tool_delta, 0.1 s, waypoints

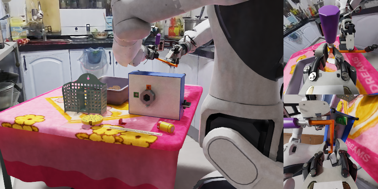R 121 185 1226, -57 29 -76, -6 91 40, 27. L 66 149 1243, 49 8 87, 83 27 -49, 13. Camera 395, 0 28 96, 100 0 0

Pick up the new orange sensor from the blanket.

R494501502500498500501 L503495498500500500487
